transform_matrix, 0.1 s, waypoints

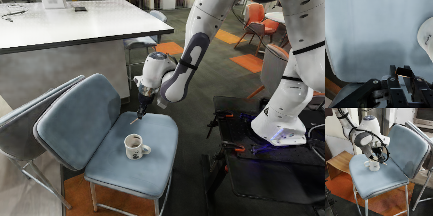R 611 -39 162, 25 1 -97, 9 99 4, 17. Camera 468 526 750, 4 -74 -68, -99 -9 4
matrix: -0.964 0.094 0.247 0.611 0.100 0.995 0.012 -0.039 -0.245 0.036 -0.969 0.162; gripper: 0.017

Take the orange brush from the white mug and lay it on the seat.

matrix: -0.909 -0.216 0.356 0.620 -0.194 0.976 0.097 -0.052 -0.368 0.019 -0.930 0.106; gripper: 0.000
